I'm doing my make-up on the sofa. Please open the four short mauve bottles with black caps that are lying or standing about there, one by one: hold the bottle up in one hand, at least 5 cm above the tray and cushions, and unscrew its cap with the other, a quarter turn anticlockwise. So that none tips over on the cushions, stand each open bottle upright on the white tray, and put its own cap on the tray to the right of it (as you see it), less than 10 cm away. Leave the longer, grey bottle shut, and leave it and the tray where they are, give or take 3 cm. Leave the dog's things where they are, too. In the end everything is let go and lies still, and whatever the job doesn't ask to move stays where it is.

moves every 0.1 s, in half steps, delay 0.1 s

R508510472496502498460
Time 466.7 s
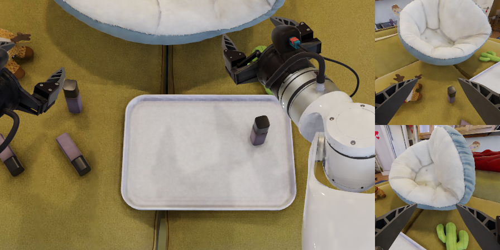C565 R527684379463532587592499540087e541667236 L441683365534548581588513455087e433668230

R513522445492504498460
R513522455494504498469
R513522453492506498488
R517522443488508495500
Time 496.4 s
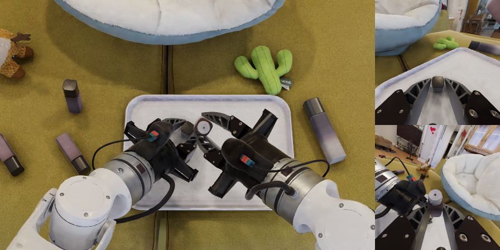C565 R508693340436534569556459572024e578654213 L504722353554548569578502437033e432667230

L502496502
L493482490
L483468479
L474452472498498500500
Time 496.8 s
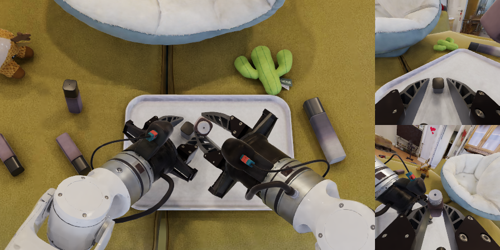C565 R508693340436534569556459572024e578654213 L503719352554547569578503437037e431668229

L468446470498494500500
L468438470500494500500
R487512509494498500490 L461442480496488502500
R475524519488498499490 L456440495494482504500
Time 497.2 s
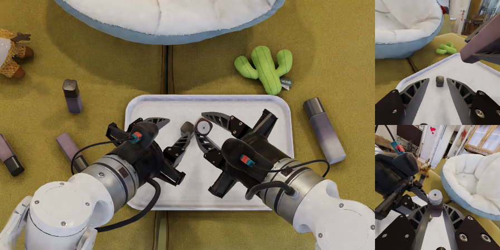C565 R507694340436535569556459572024e577654214 L497709346551550570580502440037e427669222

R468522528488498499490 L456434501494480502500
R464522530484496499490 L449448509494480502506
R462526530480496499490 L437464518494478502506
R462522532480498499490 L431472522494478504500
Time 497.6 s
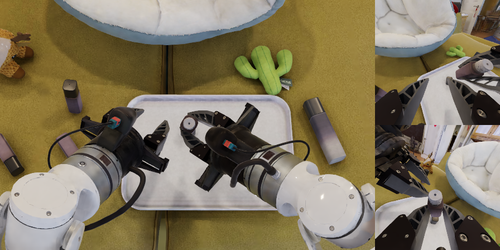C565 R501701345435545561553470579024e574657223 L484699347538556574589501454043e428669219

R475510523490498499490 L459480514498488502500
R475510523490498499490 L459486516498488502500e518500503
R471524524482498499490 L441496519494482502500e522500505
R460524530480496499490 L429496522492478502500
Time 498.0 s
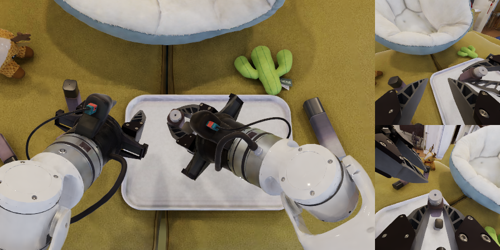C565 R495706348434552555552479583024e570658233 L474697350529559575593501464043e431669220

R477510525488498499490 L455496515496488502500
R481516523488498499490 L457498518498488502500
R477530523482496499490 L441508519494482504500
R468534526480496499490 L427512522492478504500
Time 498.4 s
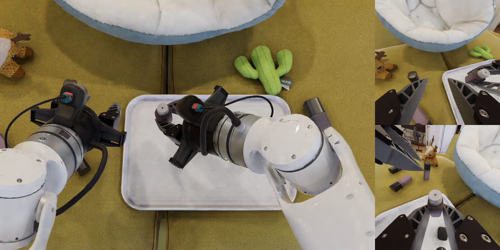C565 R490711352433559546550489586024e565658242 L462698353519563575597502474043e433669222

R481516521488498497490 L457504516496488502500
R489520513494500498490 L459514514496488502500
R493532510494500500490 L447528517496486502500
R494530506 L453524513496488502500
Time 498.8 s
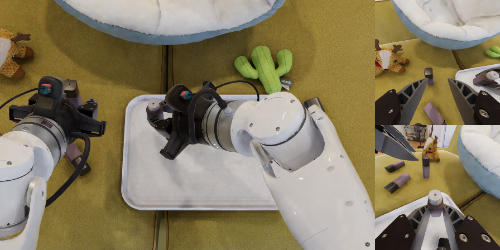C565 R487717355434562541549495587024e560657249 L452701356511566574599502484043e435669224

R498518506 L480510507498494502500e514498505
R500514506 L498498504e516500503
R500510504500500500514
R500502504500500500514
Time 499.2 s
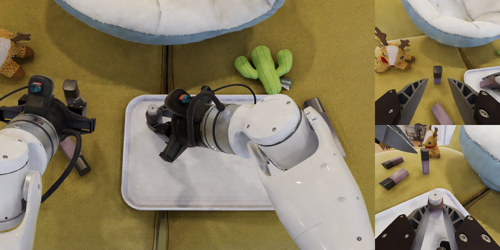C565 R487720355433563540549496587025e558658250 L450703357508567574599503486043e436669225

R498496504502500500511
hold
R508482494
R519466489
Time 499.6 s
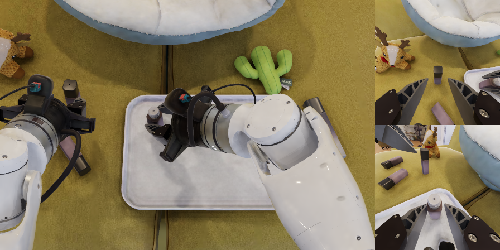C565 R487719354433563540549496587036e560657250 L450703357508567574599503486043e436669225

R535448486504496500500
R541440484506494500500
R537452488506496500500
R539456488514490505500
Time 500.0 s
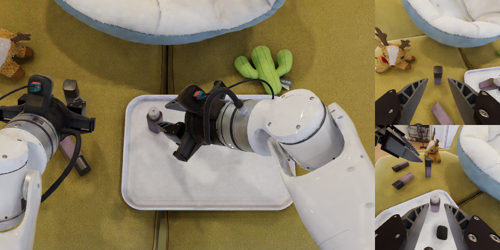C565 R493710352432562540546494588036e566656247 L450702357508567574599503486043e436669225

R545454485520482507500
R547466491516486503500
R547466491516486503507
R551458487520480505507
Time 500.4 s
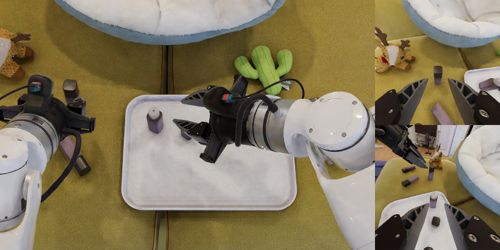C565 R500700348424553538535483592039e573652243 L450702357508567574599503486043e437669225

R552468495516486503500 Le512500499
R552474497516488503500 Le514500499
R547472493518486505500
R552474497514488503500
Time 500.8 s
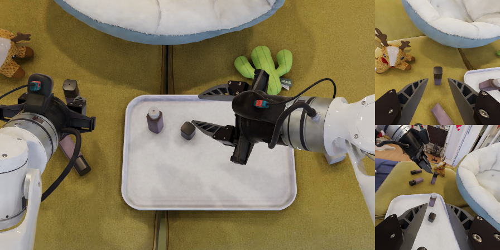C565 R510694347418546535525472593043e578650242 L450702357508566574599503486043e438668225

R534484498508492502500
R526484502508496502500e500500502
R524484499508496502500
R522486499506496502500
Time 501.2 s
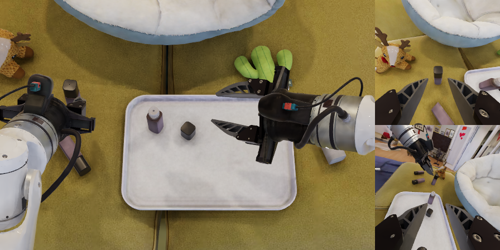C565 R516690346416542533520467592043e579648242 L450702357508567574599503486043e438668225

R518488501504496502500
R518488503504498500500
R518488503506498500500
R516488501506496500500
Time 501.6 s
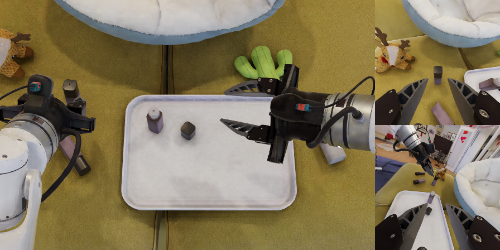C565 R518689345415541532518465592043e580648242 L450702357508567574599503486043e438668225

R516490501 Le514500499
R512490503 Le516498499
R508494502
R502496502
